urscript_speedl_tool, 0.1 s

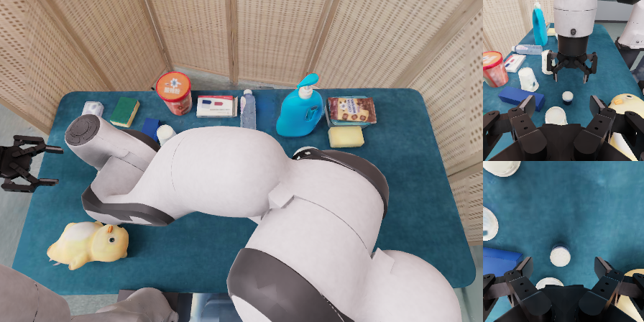R -298 748 227, -2 100 0, 2 0 -100, 85. L -477 626 234, 86 50 9, 10 0 -99, 76. Camera 849, 0 93 37, 100 0 0

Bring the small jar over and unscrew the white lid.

speedl(in_tool([-0.016, 0.000, 0.052, 0.00, 0.00, 0.00]), a=5) # right
rq_move(0) # right
speedl(in_tool([0.000, 0.000, 0.000, 0.00, 0.00, 0.00]), a=5) # left
rq_move(27) # left
